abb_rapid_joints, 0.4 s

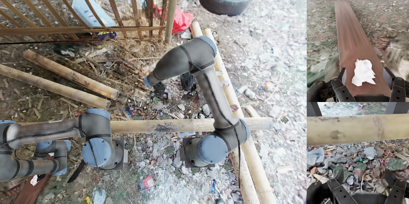R joints -61 -152 -94 -70 120 -156, 380 -41 141, -79 13 -60, 17 99 0, 84. L joints 9 -173 -106 53 127 -33, -122 818 115, -69 45 -57, 55 84 -1, 75. Camera -41 9 1272, 36 -1 -93, -3 -100 0
T_ROB_R: MoveAbsJ [-61.0,-152.1,-94.4,-70.1,120.0,-155.6], vmax, fine, tool0;
T_ROB_R: g_MoveTo 84.5;
T_ROB_L: MoveAbsJ [9.4,-172.8,-105.9,52.5,127.3,-32.9], vmax, fine, tool0;
T_ROB_L: g_MoveTo 74.7;

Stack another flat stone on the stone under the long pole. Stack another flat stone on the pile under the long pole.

T_ROB_R: MoveAbsJ [-78.0,-146.7,-96.1,-72.2,120.0,-154.0], vmax, fine, tool0;
T_ROB_R: g_MoveTo 83.8;
T_ROB_L: g_MoveTo 74.3;
